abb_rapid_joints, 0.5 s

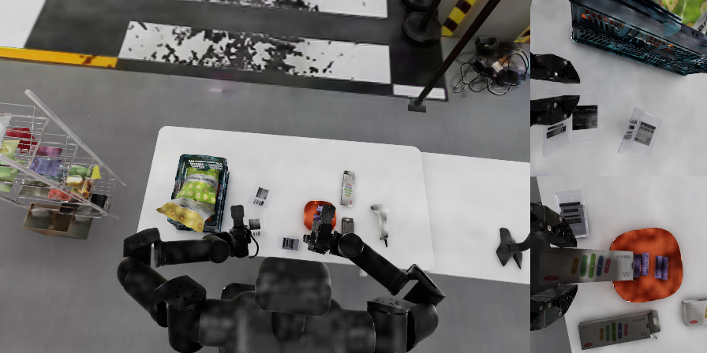R joints -22 -43 54 -112 -116 24 -82, 308 -145 94, 13 -4 -99, -20 -98 1, 54. L joints -47 51 -96 -115 105 -8 67, 346 170 72, 42 7 -91, 18 -98 1, 19. Camera 36 59 1457, 37 2 -93, 8 -100 1
T_ROB_R: MoveAbsJ [-21.7,-42.5,53.7,-111.8,-116.2,24.1,-81.7], vmax, fine, tool0;
T_ROB_R: g_MoveTo 53.8;
T_ROB_L: MoveAbsJ [-46.8,51.4,-96.3,-114.5,104.6,-7.6,67.1], vmax, fine, tool0;
T_ROB_L: g_MoveTo 18.7;

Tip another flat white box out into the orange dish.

T_ROB_R: MoveAbsJ [-31.5,-44.2,54.2,-109.6,-115.4,26.9,-78.8], vmax, fine, tool0;
T_ROB_R: g_MoveTo 43.1;
T_ROB_L: g_MoveTo 19.6;
